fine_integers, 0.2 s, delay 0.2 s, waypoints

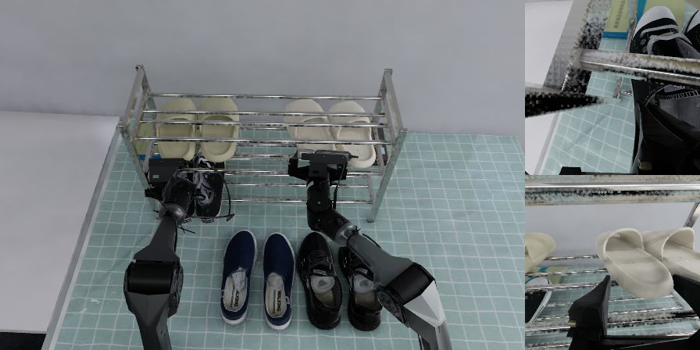R 557 -27 233, 97 -6 -25, -5 -100 2, 99. L 486 373 134, 49 32 -81, 22 -95 -24, 6. Camera -191 85 1126, 60 3 -80, 4 -100 0
55700,-2745,23288,24514,-505,18879,9875,48646,37282,13381,-27307,-2155,-7740,645

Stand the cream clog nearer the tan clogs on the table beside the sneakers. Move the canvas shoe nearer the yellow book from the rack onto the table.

55618,-2722,23057,24727,-470,18768,9955,48066,37270,14715,-27183,-2378,-7819,0
